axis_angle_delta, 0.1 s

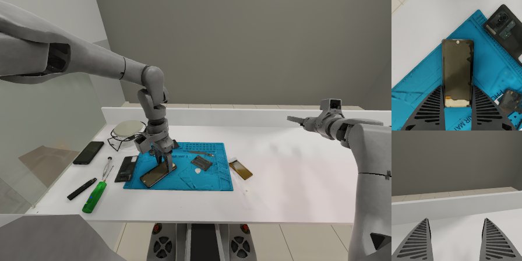R 402 -486 176, 89 -19 -43, -21 -98 0, 119. L 250 169 28, 0 0 -100, 68 73 0, 65. Base. Camera -235 26 581, 81 0 -59, 0 -100 0

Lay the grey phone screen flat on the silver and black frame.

right rotation: -0.89 -0.29 -0.34 0.1; gripper: 11.9
left position: 0.2 0.0 0.0; rotation: -0.07 0.05 -1.00 1.0; gripper: 6.0
base: 0.0 0.0 0.0
